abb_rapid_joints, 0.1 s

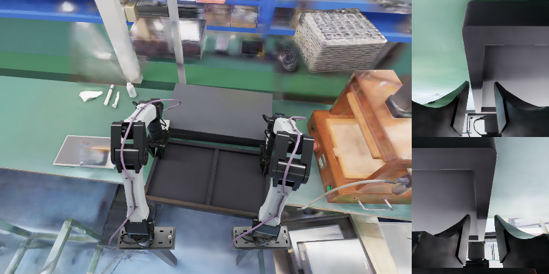R joints -13 107 70 -61 1 -3, 252 -271 49, -15 1 -99, -16 -99 1, 38. L joints -2 123 92 -66 1 8, 341 201 45, -11 -2 -99, -16 -99 3, 38. Camera -180 -25 945, 56 1 -83, 0 -100 -2
T_ROB_R: MoveAbsJ [-12.6,107.5,70.4,-61.4,1.1,-2.8], vmax, fine, tool0;
T_ROB_R: g_MoveTo 38.3;
T_ROB_L: MoveAbsJ [-1.9,122.7,92.3,-66.2,1.2,7.6], vmax, fine, tool0;
T_ROB_L: g_MoveTo 38.5;

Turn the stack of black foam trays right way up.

T_ROB_R: MoveAbsJ [-12.8,108.6,70.2,-58.4,0.8,-3.1], vmax, fine, tool0;
T_ROB_R: g_MoveTo 39.4;
T_ROB_L: MoveAbsJ [-2.0,123.1,92.3,-65.5,-0.7,7.2], vmax, fine, tool0;
T_ROB_L: g_MoveTo 39.3;
